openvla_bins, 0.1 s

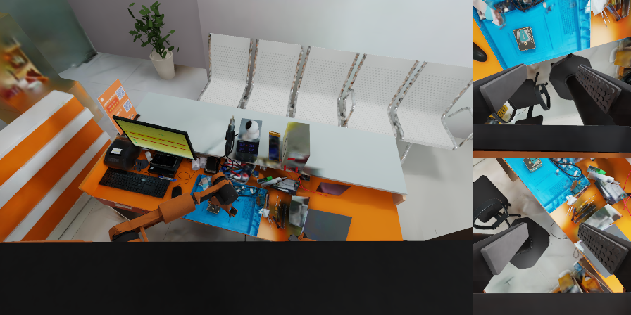R 201 359 855, -26 22 94, 80 -49 34, 73. L -62 254 958, 0 56 83, 87 41 -28, 72. Base. Camera 1189, 0 -56 -83

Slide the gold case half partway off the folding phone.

128 128 128 128 128 128 255 128 128 128 128 128 128 254 132 128 129
